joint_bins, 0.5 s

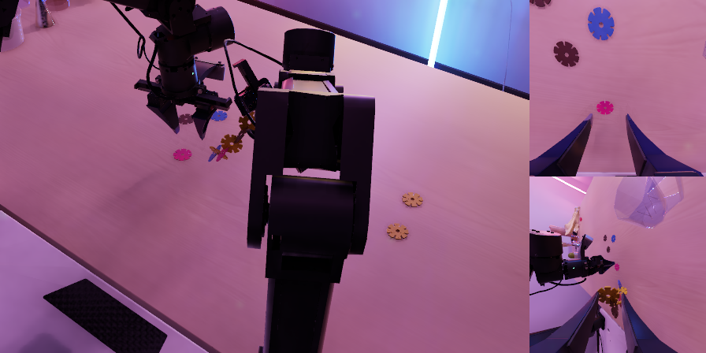R joints 33 87 61 -14 -22 53, 320 -13 159, 35 72 -60, -2 -64 -77, 31. L joints -21 112 86 -59 0 -34, 351 153 47, 4 -3 -100, 20 -98 4, 45. Camera -268 -476 707, 60 45 -66, 60 -80 0

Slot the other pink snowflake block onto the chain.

128 128 128 128 128 128 1 128 126 126 130 127 127 133
